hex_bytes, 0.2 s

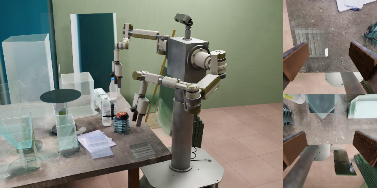R -183 660 2021, 0 100 0, -35 0 94, 83. L -30 749 1545, -20 98 -7, -34 0 94, 69. Camera 913, 0 34 94, 100 0 0

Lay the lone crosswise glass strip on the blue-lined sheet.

80080080080080080000668C6E56C28037B47ED0C0
